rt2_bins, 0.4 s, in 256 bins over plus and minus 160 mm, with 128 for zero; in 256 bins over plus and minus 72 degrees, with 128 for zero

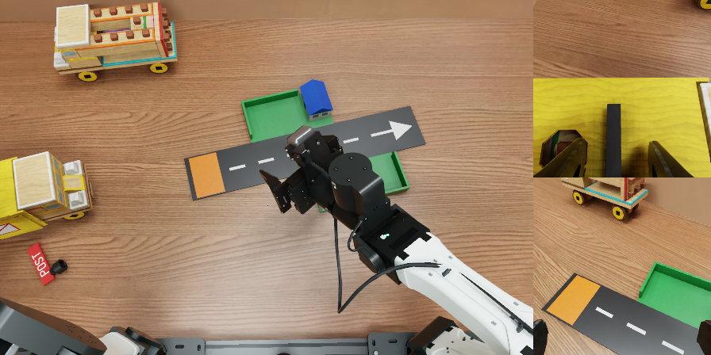R 320 -2 192, 69 59 -43, 65 -76 0, 93. L 273 532 172, 70 17 -69, 24 -97 0, 40. Camera 31 40 899, 34 -1 -94, -2 -100 0

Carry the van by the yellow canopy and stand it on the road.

0 128 128 128 128 128 128 0 128 128 128 128 128 128 147
